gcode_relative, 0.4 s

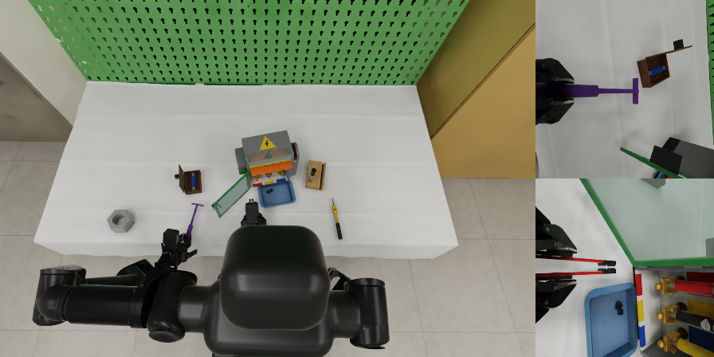R 377 74 59, 70 10 -71, 15 -99 1, 30. L 274 338 58, 74 -11 -66, -15 -99 0, 18. Camera -21 12 1269, 43 0 -90, 3 -100 1

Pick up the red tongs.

T1 G91 G1 X-0.7 Y6.9 Z-34.9 A0.2 B0.0 C0.1 S24.4
T2 G91 G1 X9.7 Y3.9 Z-39.1 A0.0 B-0.5 C1.2 S6.9
